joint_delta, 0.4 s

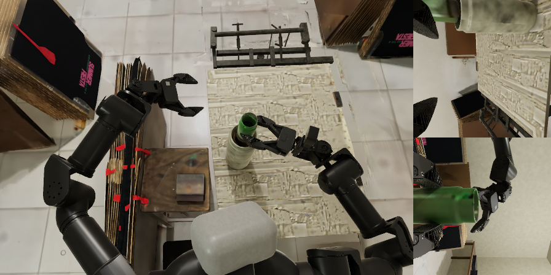R joints -9 -54 16 -114 -53 4 38, 474 -104 323, 43 90 1, 90 -43 1, 52. L joints -79 41 -69 -80 -131 -25 50, 603 35 326, 21 -84 -51, 98 17 12, 92. Camera 68 45 1258, 37 -2 -93, -6 -100 0

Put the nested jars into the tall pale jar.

R503507507513511490507459 L500500500500500500500501
